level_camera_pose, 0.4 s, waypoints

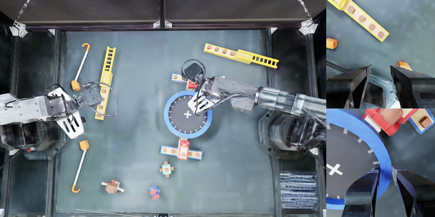R 145 773 116, 1 100 1, 80 -1 60, 15. L -283 702 54, 0 100 1, 50 1 -87, 29. Camera 853, -1 99 11, 100 1 0
R536693279501600501580499560015 L429675263500600501550501413029

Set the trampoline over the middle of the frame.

R536696279501600501580499560000 L429675263500600501550501413030
